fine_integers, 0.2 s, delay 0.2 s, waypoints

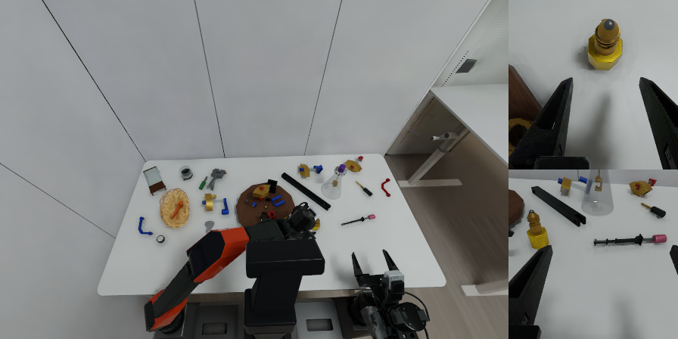R 126 -334 112, 100 2 -2, 2 -100 4, 92. L 248 -171 59, 39 -60 -70, -83 -56 1, 51. Camera -75 21 831, 62 0 -79, -3 -100 -2
12579,-33373,11189,22254,699,21928,9160,24791,-17087,5917,22952,-12194,9583,5087

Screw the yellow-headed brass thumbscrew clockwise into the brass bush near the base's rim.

12579,-33373,11189,22254,699,21928,9160,25359,-18105,4717,22953,-12293,9564,5012
